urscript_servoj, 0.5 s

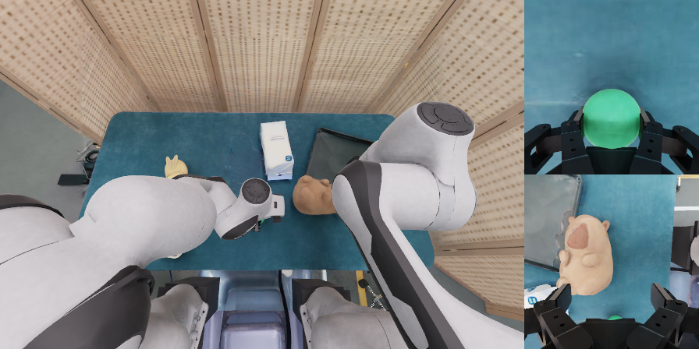R joints -1 -40 0 -154 0 112 45, 326 -254 300, -3 0 -100, -100 2 3, 85. L joints -11 11 -24 -155 17 164 -7, 311 -2 33, 0 0 -100, -100 -2 0, 49. Camera 156 -14 857, 37 -1 -93, 2 -100 1
servoj([-0.0182, -0.6989, 0.0022, -2.6829, 0.0040, 1.9548, 0.7910]) # right
rq_move(0) # right
servoj([-0.1877, 0.1950, -0.4260, -2.7054, 0.2946, 2.8704, -0.1219]) # left
rq_move(109) # left

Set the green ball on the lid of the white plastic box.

servoj([-0.0878, -0.0477, -0.5324, -2.8366, -0.0786, 2.7914, 0.2227]) # left
rq_move(229) # left
